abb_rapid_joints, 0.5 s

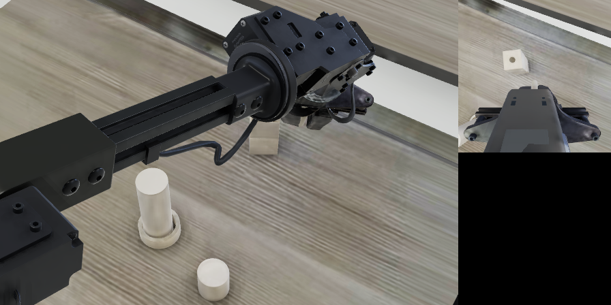R joints -13 16 1 25 57 -48, 407 -39 125, 36 24 -90, 42 -91 -8, 7. Camera 30 -197 592, 51 32 -80, 54 -84 0
MoveAbsJ [-13.5,16.2,1.2,24.5,56.8,-48.1], vmax, fine, tool0;
g_MoveTo 7.3;

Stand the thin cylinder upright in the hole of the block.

MoveAbsJ [-9.6,12.4,9.5,39.1,43.7,-54.6], vmax, fine, tool0;
g_MoveTo 0.0;
